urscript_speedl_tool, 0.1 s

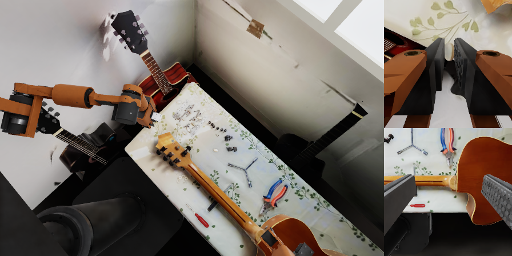R 230 668 -143, 16 97 19, 71 2 -71, 72. L -160 921 249, 0 100 0, -30 0 -95, 10. Camera 979, 0 97 24, 100 0 0

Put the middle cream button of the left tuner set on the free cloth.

speedl(in_tool([0.000, 0.000, 0.000, 0.00, 0.00, 0.00]), a=5) # right
rq_move(2) # right
speedl(in_tool([-0.013, 0.000, -0.199, -0.01, -0.03, -0.01]), a=5) # left
rq_move(239) # left
